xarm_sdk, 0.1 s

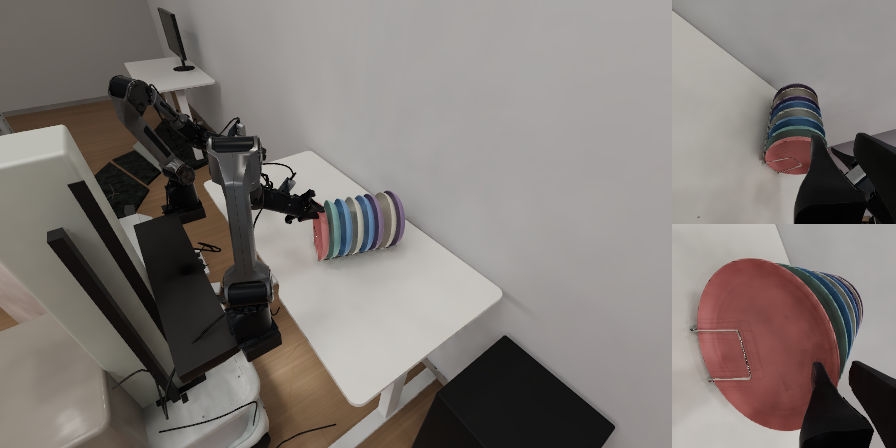R 310 -78 202, 84 -14 -53, 45 -39 80, 26. L 270 222 286, 77 -59 -26, -12 -53 84, 32. Camera -91 -764 805, 44 64 -64, 83 -56 0
right.set_servo_cartesian([309.6, -77.5, 202.0, 123.5, -15.6, 70.7])
right.set_gripper_position(220)
left.set_servo_cartesian([270.0, 221.6, 286.3, 107.2, -28.7, 44.1])
left.set_gripper_position(273)

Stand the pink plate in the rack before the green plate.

right.set_servo_cartesian([281.1, -81.8, 238.0, 122.5, -15.5, 71.1])
right.set_gripper_position(223)
left.set_servo_cartesian([269.9, 221.6, 286.6, 107.2, -28.8, 44.1])
left.set_gripper_position(277)
